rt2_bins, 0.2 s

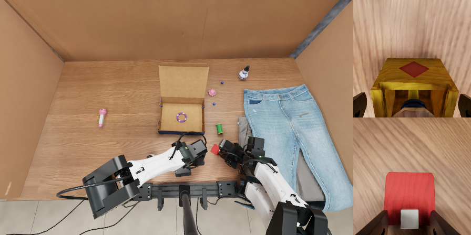R 168 -188 21, 35 51 -79, 83 -56 1, 35. L 122 10 42, 0 -1 -100, -100 -9 0, 79. Camera 43 25 826, 36 0 -93, -3 -100 -1

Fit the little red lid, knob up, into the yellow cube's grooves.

0 128 128 128 128 128 128 159 128 128 128 129 128 128 31
